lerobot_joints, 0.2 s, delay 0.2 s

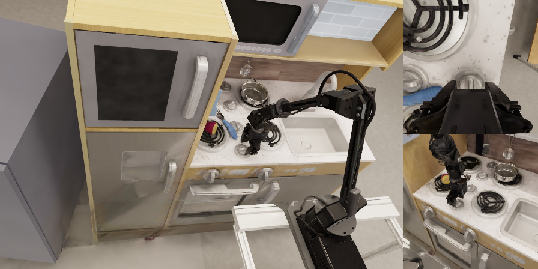R joints 17 30 24 1 34 104, 291 89 30, 0 0 -100, -100 -4 0, 39. Camera -188 505 767, 56 -29 -78, -19 -96 22
{"j1.pos": 16.7, "j2.pos": 30.5, "j3.pos": 24.1, "j4.pos": 0.7, "j5.pos": 34.4, "j6.pos": 103.9, "grip.pos": 77}

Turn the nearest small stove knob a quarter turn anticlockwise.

{"j1.pos": 17.6, "j2.pos": 30.9, "j3.pos": 24.1, "j4.pos": 0.7, "j5.pos": 34.1, "j6.pos": 104.9, "grip.pos": 75}
